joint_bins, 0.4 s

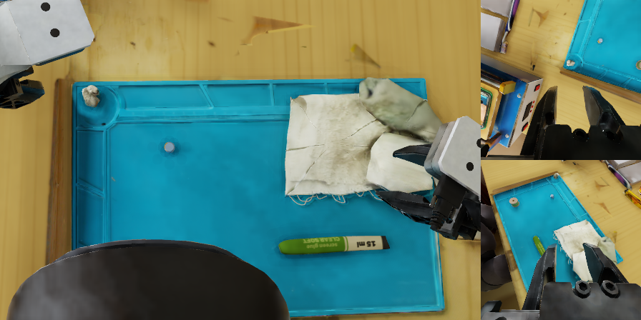R joints 13 -48 -24 -23 16 26 75, 192 -196 111, 34 67 -66, 90 -44 1, 34. L joints -65 65 -39 -32 -41 81 -40, 269 108 141, 26 -32 -91, -93 -32 -15, 30. Camera 2 0 853, 26 -8 -96, -1 -100 8

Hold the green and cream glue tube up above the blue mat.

117 117 169 147 120 87 130 103 83 72 50 160 136 120 130 92
